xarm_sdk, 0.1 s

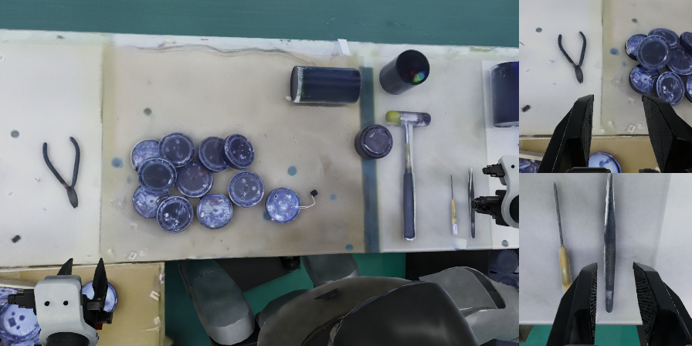R 35 -394 32, 10 -3 -99, -33 -94 0, 25. L 196 275 166, 70 -30 -65, -34 -94 8, 35. Camera 212 137 863, 3 -18 -98, -35 -92 16
right.set_servo_cartesian([35.2, -393.9, 31.6, -179.9, -5.8, -19.5])
right.set_gripper_position(261)
left.set_servo_cartesian([195.6, 275.4, 166.1, 173.3, -49.2, -14.9])
left.set_gripper_position(363)

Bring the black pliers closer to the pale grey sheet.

right.set_servo_cartesian([37.9, -392.9, 59.5, -179.1, -6.2, -19.6])
right.set_gripper_position(268)
left.set_servo_cartesian([240.9, 282.4, 123.9, 172.8, -37.6, -7.8])
left.set_gripper_position(347)
